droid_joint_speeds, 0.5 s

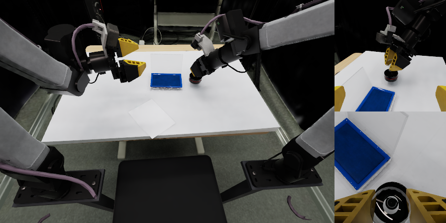R joints 23 97 56 -10 -12 -16, 382 -112 87, 50 45 -75, 68 -74 1, 31. L joints -11 96 31 66 64 -1, 320 100 186, 27 -96 0, -96 -27 -1, 93. Camera -100 48 462, 59 -7 -80, -7 -100 3

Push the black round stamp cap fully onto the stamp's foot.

[0.01, 0.09, -0.10, 0.19, 0.00, 0.00, 1.00, 0.00, -0.02, 0.00, -0.03, -0.01, 0.01, 0.00]
